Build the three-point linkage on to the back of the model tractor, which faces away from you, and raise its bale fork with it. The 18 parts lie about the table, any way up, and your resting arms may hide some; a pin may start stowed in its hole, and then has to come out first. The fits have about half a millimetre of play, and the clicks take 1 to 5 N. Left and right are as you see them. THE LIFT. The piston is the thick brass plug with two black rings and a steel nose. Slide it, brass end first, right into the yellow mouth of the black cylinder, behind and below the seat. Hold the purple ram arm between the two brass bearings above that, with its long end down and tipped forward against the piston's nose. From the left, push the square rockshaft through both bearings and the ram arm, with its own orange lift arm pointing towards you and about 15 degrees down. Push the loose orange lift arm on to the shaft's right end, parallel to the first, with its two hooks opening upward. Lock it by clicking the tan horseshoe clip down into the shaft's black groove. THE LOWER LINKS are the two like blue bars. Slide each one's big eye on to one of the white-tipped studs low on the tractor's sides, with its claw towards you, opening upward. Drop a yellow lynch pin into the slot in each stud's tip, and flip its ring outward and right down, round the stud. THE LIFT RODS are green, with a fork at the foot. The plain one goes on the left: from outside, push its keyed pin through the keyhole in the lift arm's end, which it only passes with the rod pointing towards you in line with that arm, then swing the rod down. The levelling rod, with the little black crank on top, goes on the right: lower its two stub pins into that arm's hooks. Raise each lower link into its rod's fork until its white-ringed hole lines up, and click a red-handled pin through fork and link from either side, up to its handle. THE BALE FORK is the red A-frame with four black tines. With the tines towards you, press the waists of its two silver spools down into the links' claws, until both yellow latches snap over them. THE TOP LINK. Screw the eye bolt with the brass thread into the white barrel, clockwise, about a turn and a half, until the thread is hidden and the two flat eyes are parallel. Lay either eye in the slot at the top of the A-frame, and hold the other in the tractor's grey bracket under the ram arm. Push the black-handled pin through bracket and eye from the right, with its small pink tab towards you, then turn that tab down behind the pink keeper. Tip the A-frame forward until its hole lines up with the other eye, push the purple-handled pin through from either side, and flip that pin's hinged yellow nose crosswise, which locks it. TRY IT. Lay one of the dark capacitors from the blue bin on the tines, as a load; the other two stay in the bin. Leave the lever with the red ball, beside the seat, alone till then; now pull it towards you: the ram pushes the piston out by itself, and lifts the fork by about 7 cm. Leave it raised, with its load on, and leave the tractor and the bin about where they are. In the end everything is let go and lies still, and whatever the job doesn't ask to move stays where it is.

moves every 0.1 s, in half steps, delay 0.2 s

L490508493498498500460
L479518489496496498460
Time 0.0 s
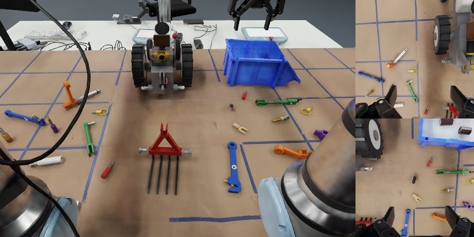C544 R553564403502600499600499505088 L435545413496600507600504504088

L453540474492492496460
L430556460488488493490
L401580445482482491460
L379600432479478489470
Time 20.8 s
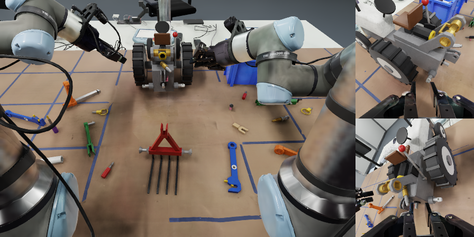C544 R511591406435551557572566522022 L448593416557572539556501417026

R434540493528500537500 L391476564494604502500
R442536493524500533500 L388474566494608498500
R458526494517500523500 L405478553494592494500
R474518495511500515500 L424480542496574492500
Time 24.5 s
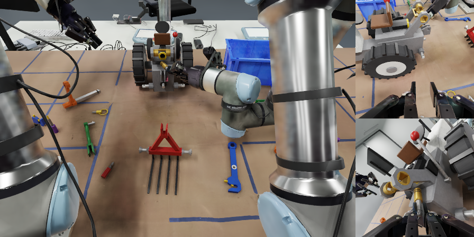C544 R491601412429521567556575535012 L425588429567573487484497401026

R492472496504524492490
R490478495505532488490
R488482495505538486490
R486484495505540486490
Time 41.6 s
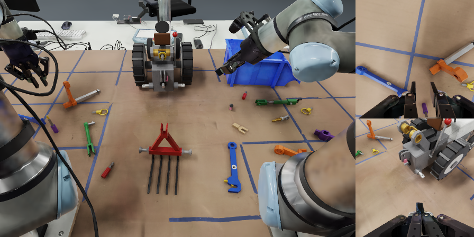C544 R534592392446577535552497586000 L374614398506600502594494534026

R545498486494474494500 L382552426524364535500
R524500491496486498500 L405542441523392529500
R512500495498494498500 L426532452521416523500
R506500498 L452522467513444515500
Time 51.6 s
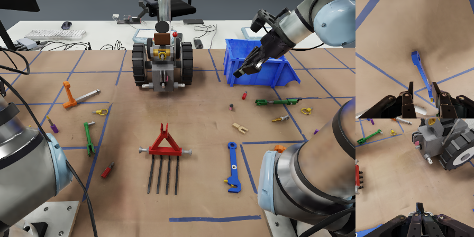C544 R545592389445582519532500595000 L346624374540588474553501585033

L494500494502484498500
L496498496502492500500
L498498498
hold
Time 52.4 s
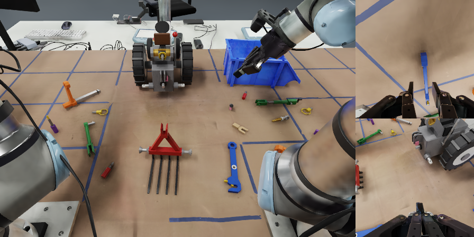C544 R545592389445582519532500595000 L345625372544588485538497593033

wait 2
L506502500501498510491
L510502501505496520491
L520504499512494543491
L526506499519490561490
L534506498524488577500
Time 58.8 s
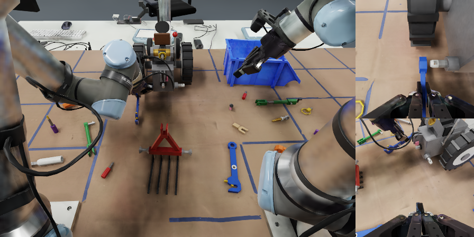C544 R545592389445582519532500595000 L460628409497583556600500506008

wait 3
L500500500
L502500500498500498492
L504500500
L506498500
L506498500
L506496500
L508498500
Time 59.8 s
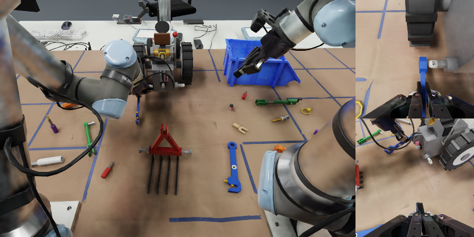C544 R545592389445582519532500595000 L461628409497583556600499506008

L510498501
L508498500
L508498500
L506500500
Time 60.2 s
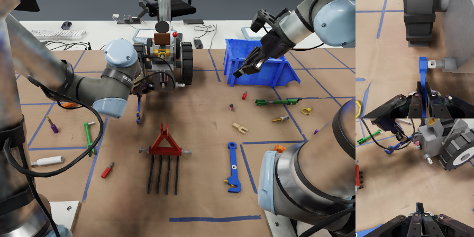C544 R545592389445582519532500595000 L461628409497583556600499506008

L506500500
L506500500
L506500500
L504500500
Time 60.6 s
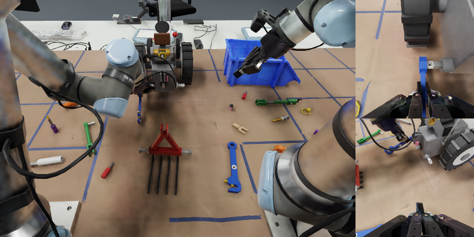C544 R545592389445582519532500595000 L462628409498583556600499506008

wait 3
L508502500
L512502501
L520500501
L524500501
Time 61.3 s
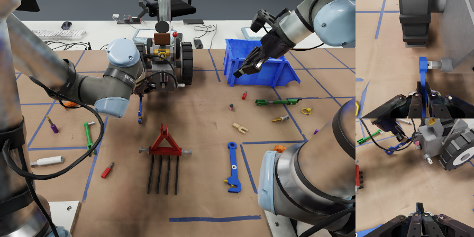C544 R545592389445582519532500595000 L463628409497583556600499506008

L526500501
L528500501
L526500501
L522500501
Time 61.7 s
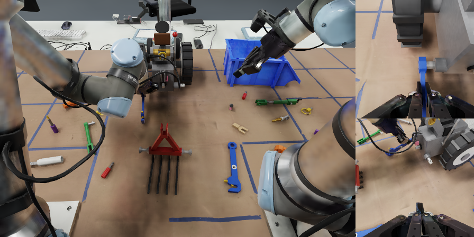C544 R545592389445582519532500595000 L465628409497583556600499506008

L518500501
L514500501
L510500501
L506500500
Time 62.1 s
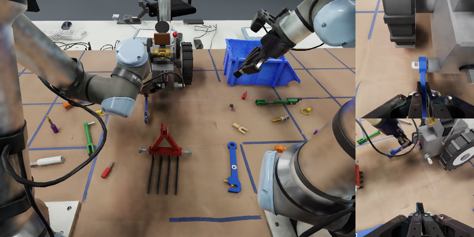C544 R545592389445582519532500595000 L469628410497583556600499506008

hold
hold
hold
hold
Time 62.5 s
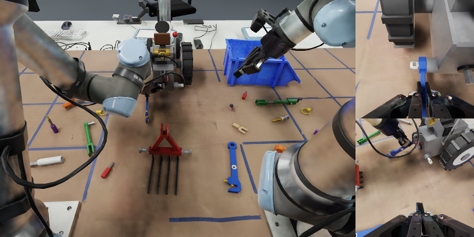C544 R545592389445582519532500595000 L469628410497583556600499506008

L502500498498500500514
L502500498498500500512
L502500498498500500512
L502500500498500498512
L500498500500500498505
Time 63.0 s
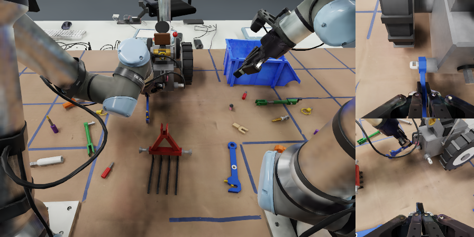C544 R545592389445582519532500595000 L469628410497583555600499506012

hold
hold
hold
hold
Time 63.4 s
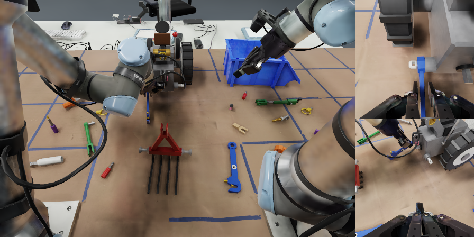C544 R545592389445582519532500595000 L469628410498584555600498506020

hold
hold
hold
R501506490494506500533 L500494496
R499514482486512497533 L500488492
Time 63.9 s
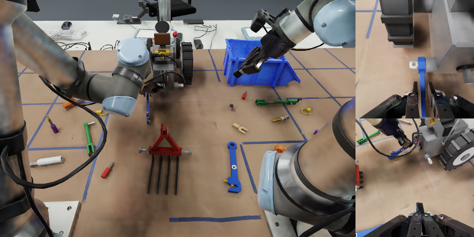C544 R545592389445582519532500595000 L469628410498583555600498506020

R500532460468530490533 L499472482500502502500
R499548440453546484533 L497460472498504502500
R499570412435566475526 L482440455496518502500
R500586392422584468511 L469426442494530502500
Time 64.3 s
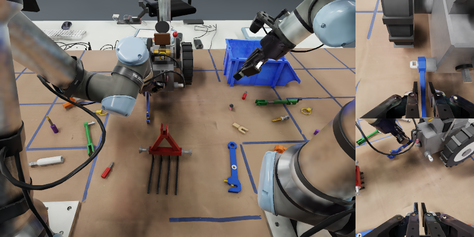C544 R545593387447583517537505593015 L469626409498583555600498506020

R500598376416598458500 L442414429492556500500
R501604368414608452500 L418406418490576499500
R501608364421614444500 L395402408492596498500
R501608362425618436500 L379398404496612496500
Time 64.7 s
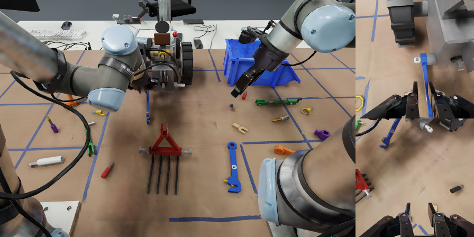C544 R545603375462592504565524572034 L465618403504585553600499494020

R503600372437610435500 L371396399502620492500
R502590382445602437500 L369398401507624488500
R502566414462574452500 L396416421509598488500
R501550434472556461500 L400420425513594487500
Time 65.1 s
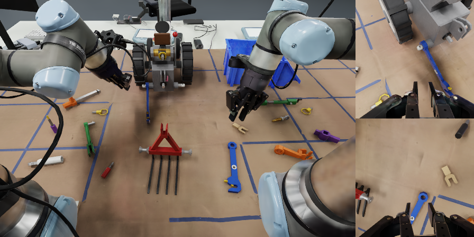C544 R545616359483598486595520525034 L452607392525587543589497454020

R501538448480542469500 L404420427515590485500
R500526464487528479500 L419430440515576485500
R501518476493518488500 L432440450513562487500
R501510486496508494500 L456458466511542489500
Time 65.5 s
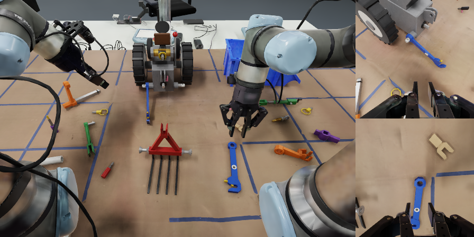C544 R545623350496597476600504496034 L439598383544584531563496423020

R500506492 L473472481506526492500
R500502496 L485484489504514496500
L492492496502506498500
L496496498
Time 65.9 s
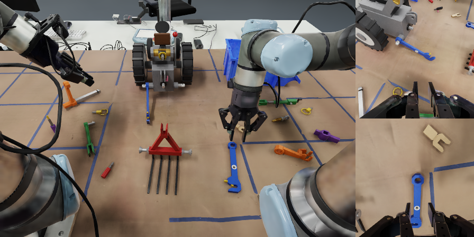C544 R546624348498596474600500491034 L433592378554580525546497411020

hold
hold
hold
hold
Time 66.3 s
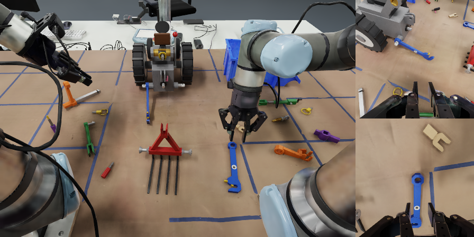C544 R546624348498596474600499491034 L432591377555580524544497410020

hold
R500510498
R500520496500502498500
R498540492
R499558488
R499566486
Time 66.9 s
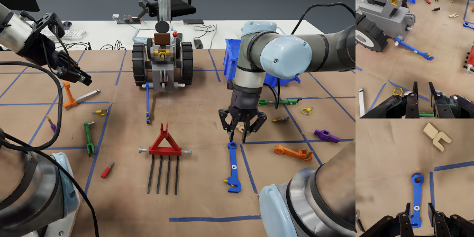C544 R546625348498596473600499491034 L432591377555580524544497410020

R499570484502504500500
R499564484
R499558486
R499546488
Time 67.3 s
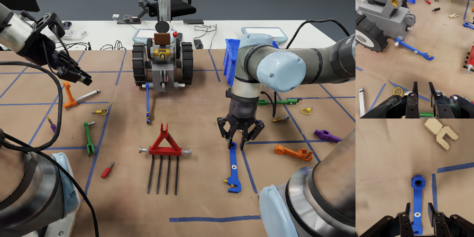C544 R545632346499596474599499490034 L432591377555580525544497410020

R498536492
R498524494
R498514496
R500508498500500500467
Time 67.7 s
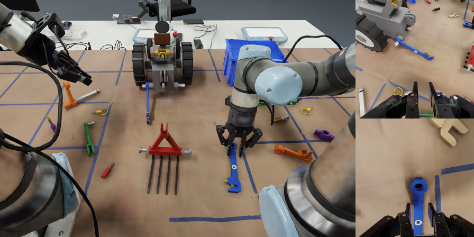C544 R545638344498597474599499489034 L432591377555580525544497410020

R500504500500500500467
R500502500500500500467
hold
R500500502500500500474
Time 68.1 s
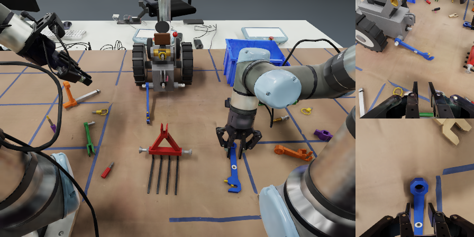C544 R545640344498597474599499489030 L432591377555580524544497410020

R500500502500500500483
R500500502500500500483
R500500502500500500483
R500490502 L514496501496496498500
R500482500 L528494499492490498500
R496458504500500502490 L564486497482478493500
R494436508500498504490 L594480495472468491500
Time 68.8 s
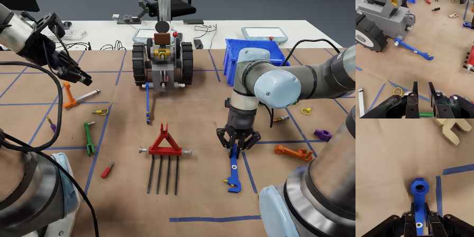C544 R545640344498596474599499489018 L433591377555580524545496411020

R479408525499494518490 L633470491461454486500
R466386542498492530490 L663464488453444484500
R442368569497486550490 L685458488447436481500
R423354592499482566490 L699456486443432481500
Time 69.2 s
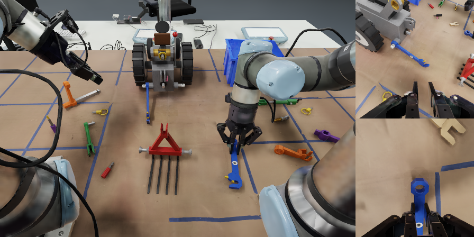C544 R544633345496596473600501490018 L443590377555580522555485418020

R408346611500480580490 L707456485441430481500
R398340623503478590490 L711456483439428483500
R393336633507480596490 L711456483439428483500
R391334637511480601490 L711454483439426483500
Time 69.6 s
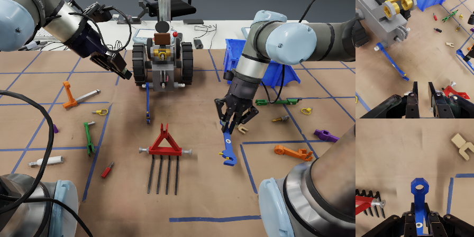C544 R536617354474592471597526497018 L466585375556581519572463442020

R397344631513484595490 L697458484443432485500
R404352623515486589490 L683460485447436487500
R423380602514492571490 L647468488456450490500
R440404581511494557490 L617474490466460492500
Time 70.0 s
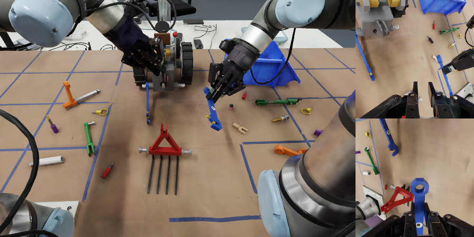C544 R522598370442576469578562506018 L490580373556581515582448477020

R461436554508498536490 L576482494478474495500
R478460535505498522490 L546488496488484497500
R489478519503500512490 L526494499494492498500
R495488510502500506490 L514496501
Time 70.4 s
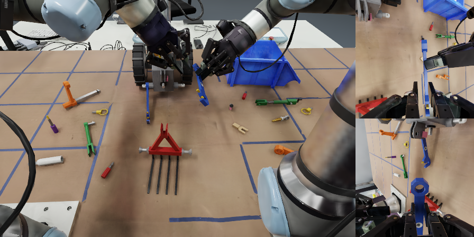C544 R514586380426560471560579512018 L505577372557581513582443500020

R498494506 L506498500
R500496504 L504498500
hold
hold
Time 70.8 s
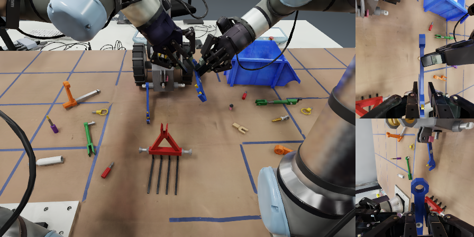C544 R513584381424558471557581513018 L507576372557581512582442504020

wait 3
L504506502
L508512502
L518526505
L526538507
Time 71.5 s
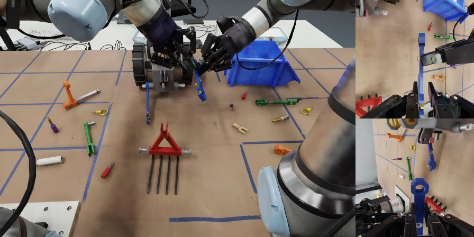C544 R513584382423558471557582513018 L508576372557581513581442503020

L530546508
L532550508
L530548508
L528544505
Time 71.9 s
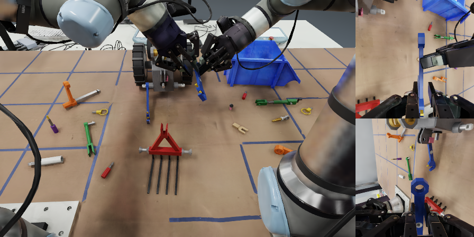C544 R513584382424558471557581513018 L511580373557581513581442503020

L524538505
L518530503
L512522503
L506514500
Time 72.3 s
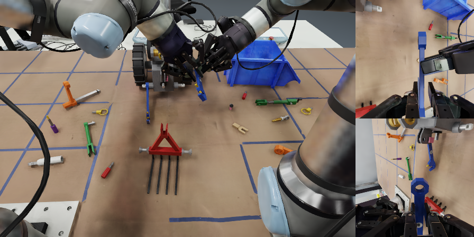C544 R513584382424558471557581513018 L514584374557581513581442503020

L502510500500500502480
L500506498500500502480
L500504498500500502480
hold
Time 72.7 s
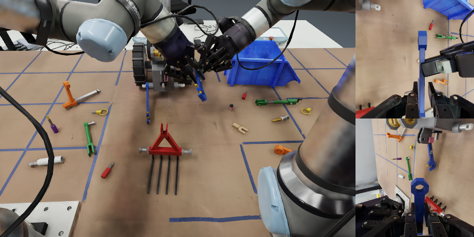C544 R513584382424558471557581513018 L515586374557581513581442503020

L500500500500500500492
L500500500500502500492
L500500500500502500492
hold
R500500500500500500516
R500500500500500500516
